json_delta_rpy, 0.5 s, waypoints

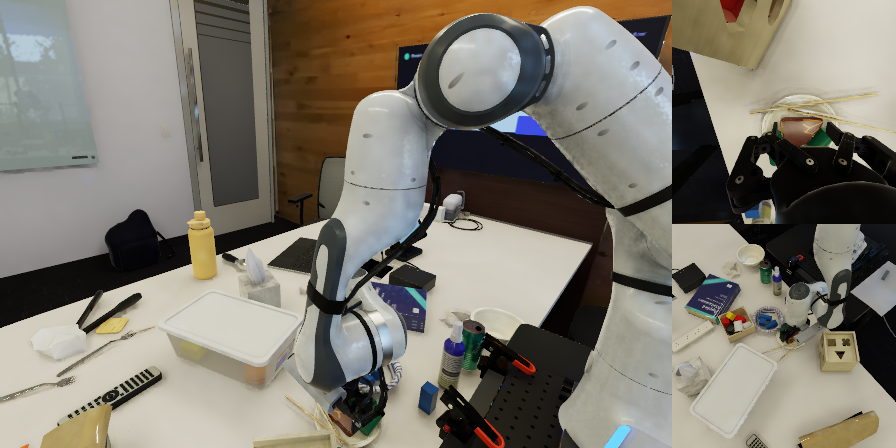R 409 138 26, 0 0 -100, 99 -14 0, 86. Camera 92 549 642, 61 -72 -34, -76 -65 3

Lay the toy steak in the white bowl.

{"arm": {"position": {"x": -0.5, "y": -1.2, "z": -16.2}, "rotation": {"roll": 0.6, "pitch": 0.3, "yaw": 0.8}}}
